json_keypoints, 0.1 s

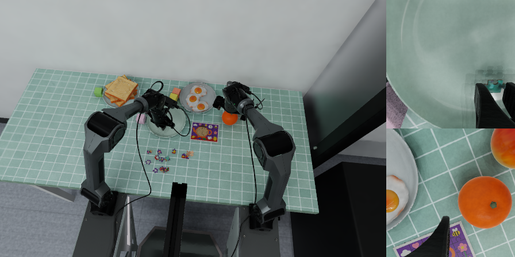R 404 -168 101, 23 -10 -97, -40 -92 0, 99. L 344 136 28, 0 1 -100, -45 -89 -1, 20. Camera -153 -37 979, 46 3 -89, 9 -100 2
{"right": {"points": [376.1, -155.7, 217.0, 427.3, -113.2, 100.8, 380.2, -222.3, 100.8]}, "left": {"points": [343.6, 134.6, 147.6, 334.9, 117.8, 27.4, 353.1, 153.7, 27.8]}}

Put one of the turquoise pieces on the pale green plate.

{"right": {"points": [376.1, -155.7, 216.8, 427.5, -112.7, 100.7, 380.1, -222.7, 100.8]}, "left": {"points": [343.3, 135.3, 139.9, 334.4, 118.5, 19.9, 351.4, 152.9, 19.9]}}
